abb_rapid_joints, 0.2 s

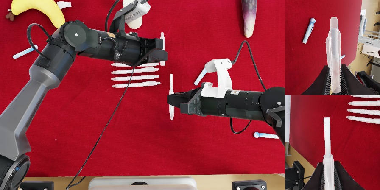R joints 10 91 -49 67 53 -40, 279 -81 209, 11 81 -58, 18 -59 -79, 10. L joints -24 124 -97 -58 60 1, 381 -51 205, -5 -81 -59, 3 -59 81, 10. Camera 257 -10 853, 5 0 -100, -2 -100 -1
T_ROB_R: MoveAbsJ [9.7,91.4,-48.6,66.9,53.4,-39.5], vmax, fine, tool0;
T_ROB_R: g_MoveTo 9.9;
T_ROB_L: MoveAbsJ [-24.4,123.9,-97.5,-57.7,60.0,1.3], vmax, fine, tool0;
T_ROB_L: g_MoveTo 9.9;

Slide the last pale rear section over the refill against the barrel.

T_ROB_R: g_MoveTo 0.0;
T_ROB_L: MoveAbsJ [-25.7,122.9,-97.7,-59.9,59.5,2.3], vmax, fine, tool0;
T_ROB_L: g_MoveTo 0.0;
